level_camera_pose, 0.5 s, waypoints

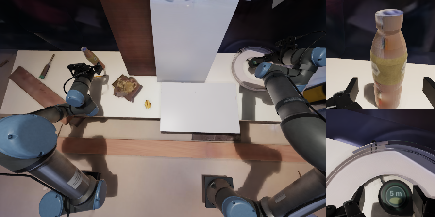R 594 749 486, -18 82 55, 95 0 32, 68. L -462 722 443, -8 43 90, 100 0 9, 87. Camera 842, -2 98 21, 100 2 0
R648687371482582555595500532068 L385681361492543590600500509087

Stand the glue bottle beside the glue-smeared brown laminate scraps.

L384683372492543590600500509088
